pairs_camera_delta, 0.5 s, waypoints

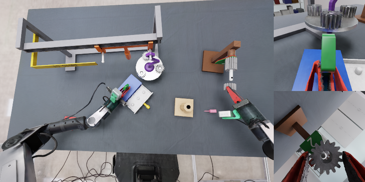R 387 -2 520, -23 -79 57, -75 -23 -62, 41. L -49 -17 665, 66 -69 30, 75 65 -14, 10. Camera 717, -7 -15 -99

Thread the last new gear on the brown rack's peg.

R: position x=+6 y=-11 z=-2 rotation rx=+0.1 ry=+0.4 rz=+0.5 grip=-17 | L: position x=+1 y=+1 z=+0 rotation rx=-0.1 ry=+0.1 rz=+0.2 grip=-10
